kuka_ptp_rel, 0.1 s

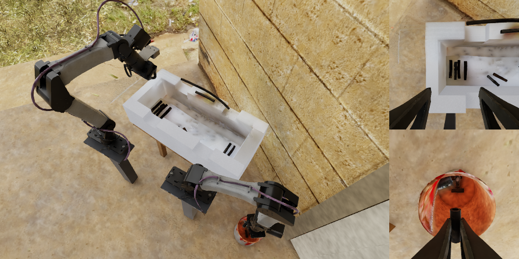R joints -82 164 68 11 -3 -27, 52 -531 174, 6 -7 -100, -82 -57 -1, 10. L joints -12 71 68 -61 -3 -6, 280 158 669, 42 -4 -91, -10 -100 0, 60. Camera -252 -374 1401, 45 26 -85, 50 -87 0

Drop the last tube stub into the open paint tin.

R: PTP_REL {A1 -0.10, A2 0.05, A3 0.02, A4 -0.03, A5 -0.13, A6 0.06}
R: GRIP(7.6)
